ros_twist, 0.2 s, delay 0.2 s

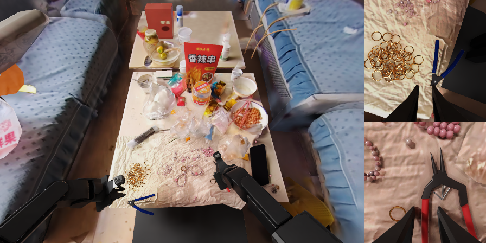R 370 -138 16, 24 11 -96, 45 -89 1, 32. L 294 267 92, 10 -49 -86, -93 -36 10, 19. Base. Camera 216 27 771, 50 1 -87, 0 -100 -1

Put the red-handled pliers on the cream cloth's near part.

right_twist: {linear: {x: -0.001, y: 0.002, z: 0.000}, angular: {x: 0.01, y: 0.00, z: 0.02}}
right_gripper: {position: 0.000}
left_twist: {linear: {x: 0.000, y: 0.000, z: 0.000}, angular: {x: 0.00, y: 0.00, z: 0.00}}
left_gripper: {position: 0.020}
cmd_vel: {linear: {x: 0.000, y: 0.000}, angular: {z: 0.00}}
